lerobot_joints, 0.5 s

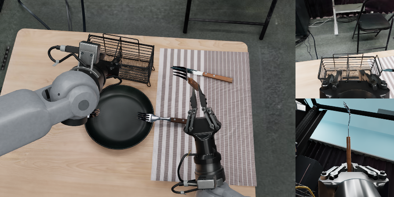R joints -42 56 -38 89 -9 23 64, 517 -56 247, 83 23 51, 6 -94 33, 10. L joints -15 -37 62 -107 -108 18 -48, 622 171 192, 74 -11 -67, -14 -99 0, 37. Camera 109 33 1030, 42 3 -90, 8 -100 0
{"right_j1.pos": -42.2, "right_j2.pos": 56.4, "right_j3.pos": -38.3, "right_j4.pos": 89.0, "right_j5.pos": -9.0, "right_j6.pos": 22.9, "right_j7.pos": 64.4, "right_grip.pos": 12, "left_j1.pos": -14.8, "left_j2.pos": -36.9, "left_j3.pos": 61.6, "left_j4.pos": -106.6, "left_j5.pos": -108.3, "left_j6.pos": 18.0, "left_j7.pos": -48.0, "left_grip.pos": 42}

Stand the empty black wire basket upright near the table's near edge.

{"right_j1.pos": -42.3, "right_j2.pos": 56.3, "right_j3.pos": -38.3, "right_j4.pos": 89.2, "right_j5.pos": -8.9, "right_j6.pos": 23.0, "right_j7.pos": 64.3, "right_grip.pos": 0, "left_j1.pos": -13.9, "left_j2.pos": -39.9, "left_j3.pos": 62.3, "left_j4.pos": -101.3, "left_j5.pos": -106.8, "left_j6.pos": 17.8, "left_j7.pos": -45.2, "left_grip.pos": 37}
